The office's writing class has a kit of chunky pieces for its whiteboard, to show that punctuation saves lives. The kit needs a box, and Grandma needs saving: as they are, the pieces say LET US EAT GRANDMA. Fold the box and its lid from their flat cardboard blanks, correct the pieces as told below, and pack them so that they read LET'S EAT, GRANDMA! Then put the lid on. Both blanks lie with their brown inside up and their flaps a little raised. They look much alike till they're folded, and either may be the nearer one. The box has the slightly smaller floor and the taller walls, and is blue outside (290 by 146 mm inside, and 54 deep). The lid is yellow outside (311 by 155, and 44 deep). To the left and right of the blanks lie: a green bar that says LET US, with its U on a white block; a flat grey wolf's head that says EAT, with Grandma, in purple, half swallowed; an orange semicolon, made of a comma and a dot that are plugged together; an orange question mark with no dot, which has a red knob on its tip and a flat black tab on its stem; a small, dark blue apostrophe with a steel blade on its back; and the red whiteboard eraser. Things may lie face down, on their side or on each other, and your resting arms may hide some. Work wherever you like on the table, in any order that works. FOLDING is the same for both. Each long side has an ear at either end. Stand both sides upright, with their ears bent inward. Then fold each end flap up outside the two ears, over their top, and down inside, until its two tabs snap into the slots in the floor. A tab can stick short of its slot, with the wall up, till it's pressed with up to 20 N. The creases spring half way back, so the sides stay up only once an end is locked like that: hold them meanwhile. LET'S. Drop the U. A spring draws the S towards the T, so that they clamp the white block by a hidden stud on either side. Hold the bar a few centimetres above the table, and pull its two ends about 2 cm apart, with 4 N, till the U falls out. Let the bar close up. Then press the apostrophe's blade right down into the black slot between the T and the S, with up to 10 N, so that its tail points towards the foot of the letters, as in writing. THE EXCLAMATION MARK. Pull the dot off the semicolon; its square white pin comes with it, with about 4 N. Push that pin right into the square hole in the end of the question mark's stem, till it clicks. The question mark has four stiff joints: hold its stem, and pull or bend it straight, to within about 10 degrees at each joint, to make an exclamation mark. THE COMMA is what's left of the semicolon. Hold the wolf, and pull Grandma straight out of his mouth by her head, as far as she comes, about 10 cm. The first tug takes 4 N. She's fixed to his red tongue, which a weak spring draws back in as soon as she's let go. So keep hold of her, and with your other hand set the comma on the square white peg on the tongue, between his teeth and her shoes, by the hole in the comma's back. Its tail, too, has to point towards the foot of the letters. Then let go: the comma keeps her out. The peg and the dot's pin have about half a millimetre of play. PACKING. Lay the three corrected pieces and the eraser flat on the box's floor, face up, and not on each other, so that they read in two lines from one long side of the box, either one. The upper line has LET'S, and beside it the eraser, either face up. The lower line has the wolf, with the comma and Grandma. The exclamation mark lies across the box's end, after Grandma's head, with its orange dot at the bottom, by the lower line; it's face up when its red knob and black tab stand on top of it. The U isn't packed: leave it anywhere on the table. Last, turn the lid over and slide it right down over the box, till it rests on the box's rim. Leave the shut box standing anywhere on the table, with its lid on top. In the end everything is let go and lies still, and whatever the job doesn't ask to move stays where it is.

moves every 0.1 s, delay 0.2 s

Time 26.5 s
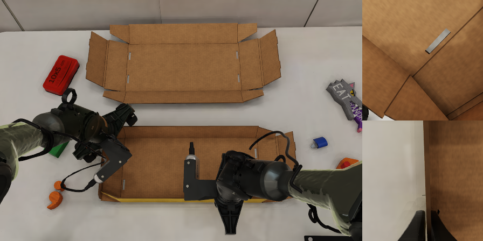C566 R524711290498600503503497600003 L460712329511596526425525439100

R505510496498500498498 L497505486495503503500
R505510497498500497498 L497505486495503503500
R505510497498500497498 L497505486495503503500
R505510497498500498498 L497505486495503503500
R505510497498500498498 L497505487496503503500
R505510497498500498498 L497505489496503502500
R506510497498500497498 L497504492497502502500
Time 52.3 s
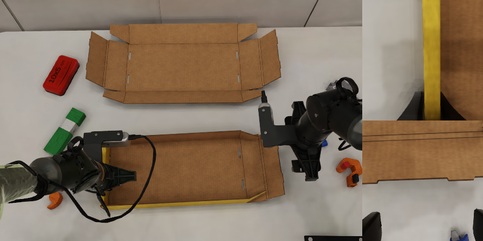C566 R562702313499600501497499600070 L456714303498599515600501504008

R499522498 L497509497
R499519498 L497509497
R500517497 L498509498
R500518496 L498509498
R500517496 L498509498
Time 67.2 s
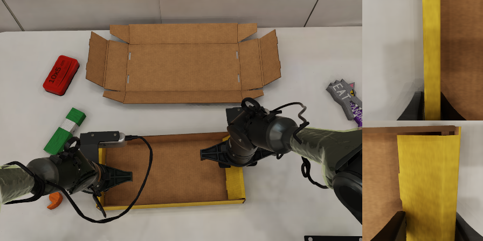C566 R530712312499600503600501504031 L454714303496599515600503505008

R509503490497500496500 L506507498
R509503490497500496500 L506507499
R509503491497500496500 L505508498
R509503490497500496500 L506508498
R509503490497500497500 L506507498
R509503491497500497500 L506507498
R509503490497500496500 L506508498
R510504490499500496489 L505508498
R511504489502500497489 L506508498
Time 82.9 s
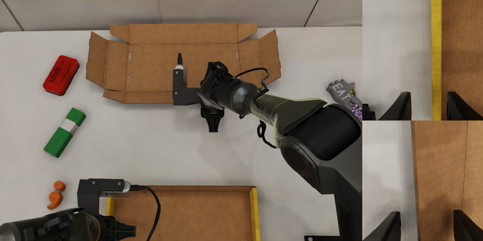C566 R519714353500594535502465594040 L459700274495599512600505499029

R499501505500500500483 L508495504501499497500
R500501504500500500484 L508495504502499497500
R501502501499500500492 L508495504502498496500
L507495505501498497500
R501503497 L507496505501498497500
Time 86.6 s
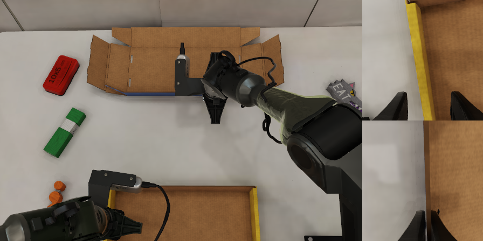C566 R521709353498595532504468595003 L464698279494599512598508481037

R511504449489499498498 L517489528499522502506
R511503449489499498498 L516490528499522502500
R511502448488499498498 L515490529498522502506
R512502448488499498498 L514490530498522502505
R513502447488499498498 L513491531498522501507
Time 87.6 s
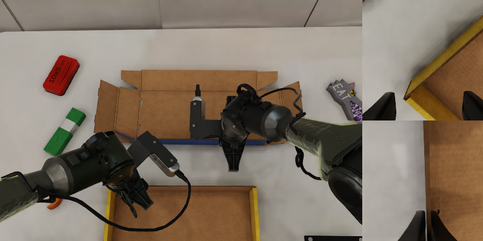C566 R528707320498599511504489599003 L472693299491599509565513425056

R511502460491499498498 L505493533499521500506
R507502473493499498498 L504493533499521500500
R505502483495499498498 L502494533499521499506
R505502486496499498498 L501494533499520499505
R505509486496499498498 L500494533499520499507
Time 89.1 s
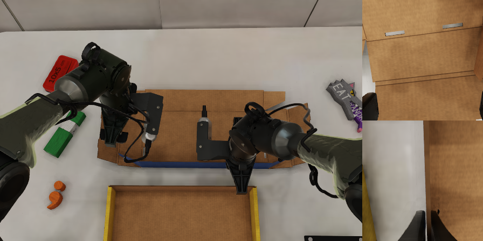C566 R531708309498600505504495600003 L468693332494600503481502402085

R505508488496499498498 L488497530500519498505
R504508488496499498498 L492497522501512498500
R504508488496499498498 L492496520501511498505
R505508488496499498498 L492496519501510498505
R505508488496499498498 L492496519501511497500
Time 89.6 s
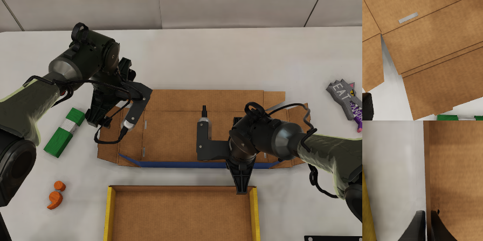C566 R531708309498600505504495600003 L463694341496600502459500409093

R504508488496499498498 L493496515501507498500
R504508488496499498498 L494496514501506498500
R505508488496499498498 L495496513502505498500
R504508488496499498498 L495496513502505498500
R504508488496499498498 L494496514502505498500
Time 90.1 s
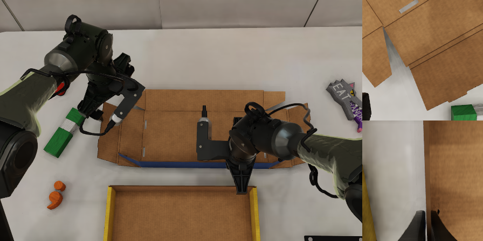C566 R531708309498600505504495600003 L461695345497600501448499415096

R505508488496499498498 L495496514502505498500
R504508488496499498498 L495496513502505498500
R504508488496499498498 L496495511501503499500
R505508488496499498498 L498495509
R505508488496499498498 L499495507
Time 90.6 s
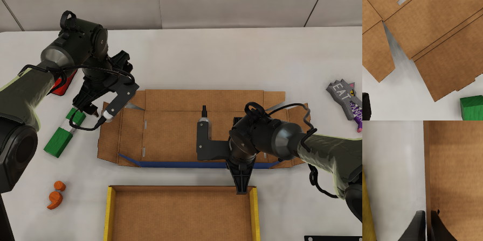C566 R531708309498600505504495600003 L459695347498600500441499420096

R504508488496499498498 L499495506
R504508488496499498498 L499495507502499499500
R504508488496499498498 L499495506502499499500
R504508488496499498498 L499495506502499499500
R505508488496499498498 L499494506502498499500
R505508488496499498498 L499494506502498499500
R505508488496499498498 L499495506502498499500
R504508488496499498498 L499495507503498499500
R504508488496499498498 L499494507503499498500
R505508488496499498498 L499494507503499498500
R504509492496499498498 L495496513503499499500
R504510495496499498498 L492498519503498499500
R504510495496499498498 L489499524503498499500
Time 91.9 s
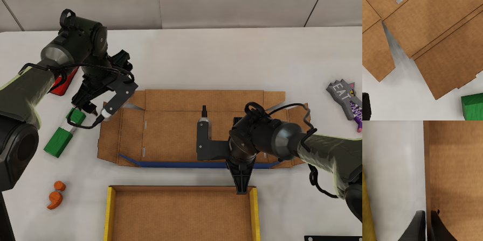C566 R531708309498600505504495600003 L458696348498600500440499420096

R503510494496499498498 L487499526
R503510494496499498498 L490498519
R503510494496499498498 L494496512
R503509494496499498498 L498508507
R503509493497499498498 L499520506
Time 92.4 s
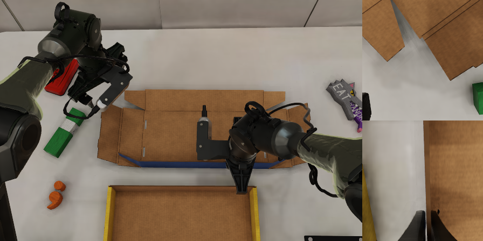C566 R531708310498600504504496600003 L455697354499600500441499419096

R503510493497499498498 L500528507
R503510493497499498498 L500529507
R503510493497499498498 L501523507503499499500
R503510493497499498498 L501513507503499499500
R503510493497499498498 L501510507503499499500
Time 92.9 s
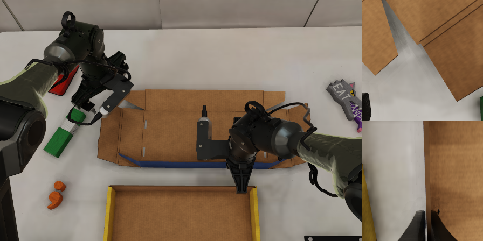C566 R531708310498600504504496600003 L454708353498600499441498419096

R503510493497499498498 L502508507503499499500
R503510493497499498498 L502509507
R503510493497499498498 L502508507
R503510493496499498498 L501507506
R503510493496499498498 L501506506
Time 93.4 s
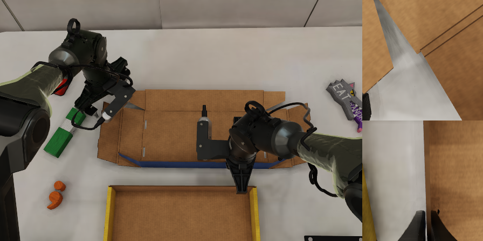C566 R531708310498600504504496600003 L455712353498600500441499419096

R503510493497499498498 L502506506
R503510493497499498498 L502505507
R503510494497499498498 L502502507
R503510493497499498498 L501500507
R503510493497499498498 L501498506
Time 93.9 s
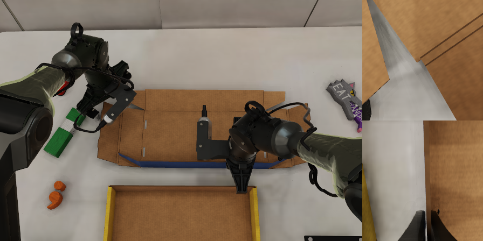C566 R531708310498600504504496600003 L455716353498600500441499420096

R503510493497499498498 L501497506503499499500
R503510493497499498498 L501497506
R503510493497499498498 L501497507503499499500
R503510493496499498498 L501497507503499499500
R503510493496499498498 L501497507503499499500
R503510493497499498498 L501497507503499499500
R503510494497499498498 L501497507
R503510493497499498498 L501497506
R503510493497499498498 L501497505
R503510493497499498498 L500497503
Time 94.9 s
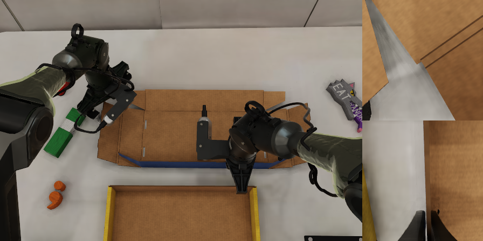C566 R531708310498600504504496600003 L455716354499600501441500420096

R503510493497499498498 L500497502
R503510493497499498498 L500497502
R503510493497499498498 L500497502
R503510493496499498498 L500497502
R503510493497499498498 L500497502
R503510493497499498498 L500497502
R503510493497499498498 L500497502
R503510493497499498498 L500497502
R503510493496499498498 L500498502
R503510493496499498498 L500498501
R503510493497499498498
R503510494497499498498
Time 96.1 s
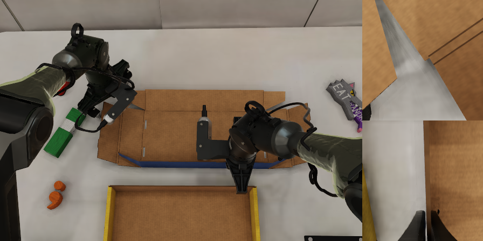C566 R531708310498600504504496600003 L455716355499600502440501420096

R503510493497499498498 L508499502501508501500
R503510493497499498498 L516499504503517502500
R503510493497499498498 L522500506505523505500
R503510493497499498498 L524502506505526507500
R503510493497499498498 L525501502500518509500
R503510493497499498498 L526501498494511510500
R503510493496499498498 L521501495493504508500
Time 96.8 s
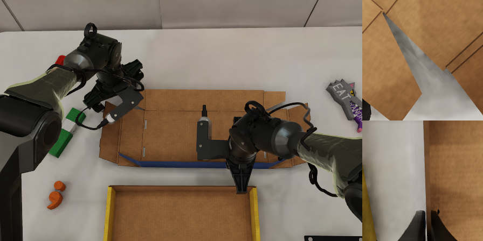C566 R531708310498600504504496600003 L463714357495600508423501437096

R503510493496499498498 L514503493494500506500
R503510493497499498498 L509504494495497505500
R503510493497499498498 L508504494496497505500
R503510493497499498498 L501502488504499495500
R503510493497499498498 L494500481512502486500
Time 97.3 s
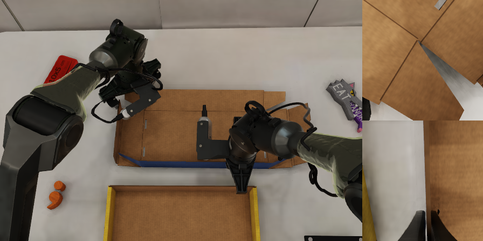C566 R531708310498600504504496600003 L470713356489599502422493438096

R503510493497499498498 L492498477517501482500
R503510494497500498498 L494498472516500484500
R503510494497500498498 L495504470511500490500
R503510494497501498498 L497509470507500494500
R503510494497502498498 L497512476
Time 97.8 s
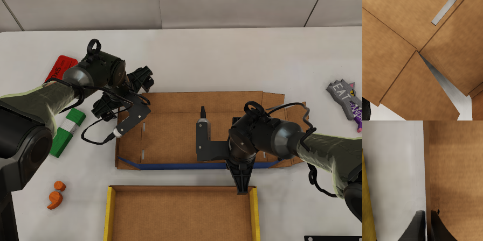C566 R531708309498600504501496600003 L468710350509597524424523439096

R503509494497502498498 L497513480497502501500
R504510494497502498498 L497513482495503503500
R504510494497502498498 L497513482494503503500
R503510494497502498498 L497513482494503503500
R503510494497502498498 L497513482494503503500
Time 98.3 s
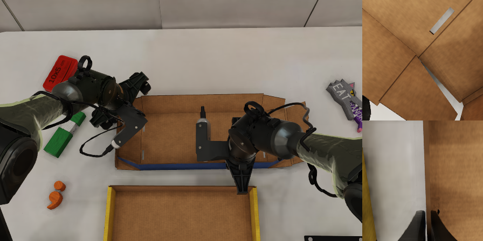C566 R531708309498600504501496600003 L468709348513594531426530440096

R504510494497502498498 L497513482494503503500
R504510494497502498498 L497513483494503503500
R503510494497502498498 L497513483494503503500
R503510494497502498498 L497513483494503504500
R504510494497502498498 L497513483494503504500
R504509494497502498498 L497513483494503503500
R503510494497502498498 L497513483494503503500
R503510494497502498498 L500500500500500500500
R504509494497502498498
R504510494497502498498 L500501499
R503510494497502498498 L500501498
R503510494497502498498
R504510494497502498498 L500500500
R504510494497502498498
R503510494497502498498
R504510494497502498498
R504510494497502498498 L499501498
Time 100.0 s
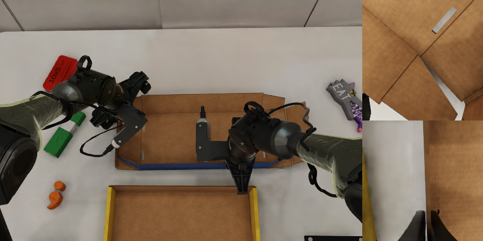C566 R531708309498600504501496600003 L469709349513594531426531440096

R503510494497502498498 L499501498
R503510494497502498498 L500501499
R504510494497502498498 L500501499
R504509494497502498498 L499501499
R504510494497502498498 L499502498
R504510494497502498498 L500502498
R503510494497502498498 L500502499
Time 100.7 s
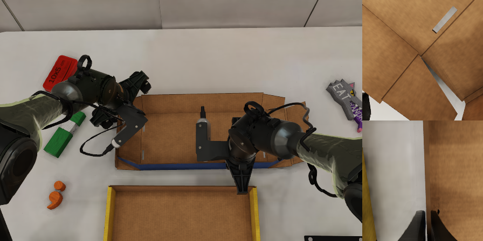C566 R531708309498600504501496600003 L469709349513594531426530439096

R504510494497502498498 L499502499
R504509494497502498498 L499502498
R503510494497502498498 L500502498
R503510494497502498498 L500502498
R504510494497502498498 L498504493
R504510494497502498498 L496506488497500501500
R503510494497502498498 L495508484496501501500
R503510494497502498498 L496508485496501501500
R504510494497502498498 L495510483495501502500
R504510494497502498498 L494511482495501503500
R503510494497502498498 L494512480494501503500
R503510494497502498498 L493514478493501503500
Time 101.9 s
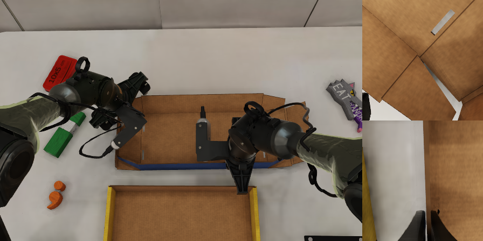C566 R531708309498600504501496600003 L468708348514594532427532439096

R504509494497502498498 L492515476492502504500
R504510494497502498498 L492516476492502504500
R503510494497502498498 L493516478492501504500
R503510494497502498498 L493516479492501504500
R504510494497502498498 L493516479492501504500
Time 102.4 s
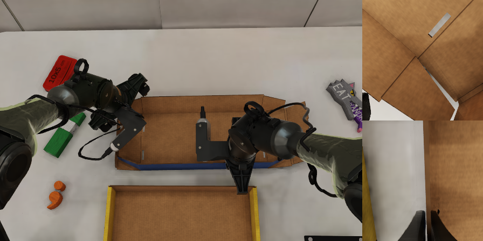C566 R531708309498600504501496600003 L468707347515594532427532439096

R504509494497502498498 L493516479492502504500
R504510494497502498498 L493516479492502504500
R504510494497502498498 L493517479492502504500
R503510494497502498498 L493516479492501504500
R504510494497502498498 L493516479492501504500
R504509494497502498498 L493517479492501504500
R504510494497502498498 L493516479492502504500
R504510494497502498498 L493516479492502504500
R503510494497502498498 L493516479492502504500
R504510494497502498498 L493516479492501504500
R504510494497502498498 L500500500500500500500
R504510494497502498498
R504510494497502498498 L499502498
R504510494497502498498 L499502498
R504510494497502498498 L499501499
R504510494497502498498 L500500500
R504510494497502498498
R504510494497502498498
R504510494497502498498
R504510494497502498498
R504510494497502498498
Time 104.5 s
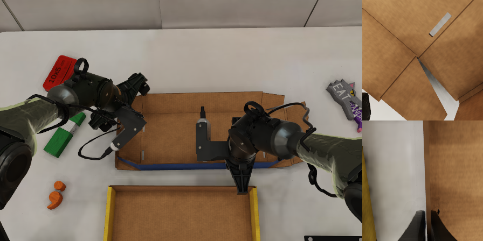C566 R531708309498600504501496600003 L468707347514594532427532439096

R504510494497502498498
R504510494497502498498
R504510494497502498498
R504510494497502498498
R503510494497502498498
R504510494497502498498
R504510494497502498498
R504510494497502498498
R504510494497502498498
R504510494497502498498
R503510494497502498498 L499501504499497500500
R503510494497502498498 L499502509497493500500
R504509494497502498498 L498502512495491500500
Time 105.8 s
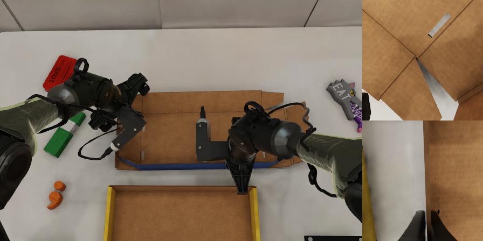C566 R531708309498600504501496600003 L468708347514594531427531439096

R504510494497502498498 L498501513495489499500
R504510494497502498498 L498501514495489499500
R504510494496501498498 L498500514495489499500
R504510493496501498498 L499504509492493504500
R504510493497501498498 L499507505489497509500
